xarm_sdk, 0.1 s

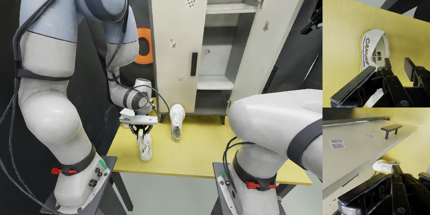R 241 -439 711, 47 19 -86, -84 -18 -50, 1. L 274 157 159, -22 13 -97, -23 95 18, 28. Camera -295 -56 815, 79 11 -60, 10 -99 -5
right.set_servo_cartesian([241.1, -438.8, 711.1, -149.6, 4.3, -75.3])
right.set_gripper_position(7)
left.set_servo_cartesian([274.0, 156.9, 158.9, 169.3, -10.2, -164.3])
left.set_gripper_position(275)

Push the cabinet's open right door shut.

right.set_servo_cartesian([282.5, -464.2, 739.4, -144.8, 8.8, -71.1])
right.set_gripper_position(3)
left.set_servo_cartesian([274.1, 156.4, 158.1, 169.4, -10.2, -164.5])
left.set_gripper_position(270)
